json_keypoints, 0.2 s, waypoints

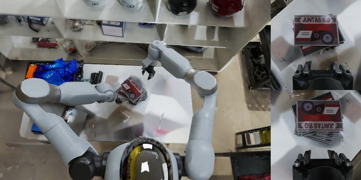R 562 -46 118, -14 16 -98, 74 67 0, 50. L 399 126 119, 18 -22 -96, -75 -67 1, 49. Camera 30 34 1333, 34 -1 -94, 2 -100 1
{"right": {"points": [579.1, -65.4, 235.6, 536.3, -69.6, 118.3, 588.2, -23.1, 118.4]}, "left": {"points": [376.8, 152.8, 233.8, 372.6, 103.3, 119.2, 424.4, 149.5, 118.4]}}

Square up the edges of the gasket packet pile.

{"right": {"points": [583.2, -74.1, 211.3, 545.2, -78.3, 93.5, 590.8, -37.4, 93.2]}, "left": {"points": [377.7, 154.4, 211.9, 371.4, 114.3, 94.9, 417.0, 155.1, 94.5]}}
